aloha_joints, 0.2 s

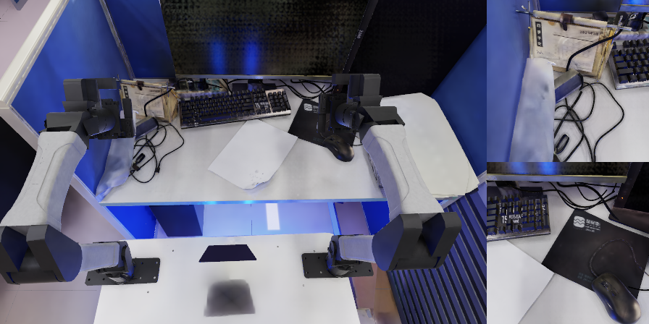R joints 1 72 72 -42 -1 1, 336 -297 228, 74 2 -67, 2 -100 -1, 74. L joints 1 72 72 -43 0 -1, 330 310 219, 73 1 -68, 2 -100 1, 74. Camera -191 -10 852, 55 -4 -84, -3 -100 2
[0.012, 1.251, 1.249, -0.750, 0.000, -0.015, 1.00, 0.017, 1.258, 1.254, -0.729, -0.011, 0.013, 1.00]

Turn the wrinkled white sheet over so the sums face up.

[0.012, 1.251, 1.249, -0.750, 0.000, -0.015, 1.00, 0.065, 1.247, 1.229, -0.728, 0.012, -0.050, 1.00]
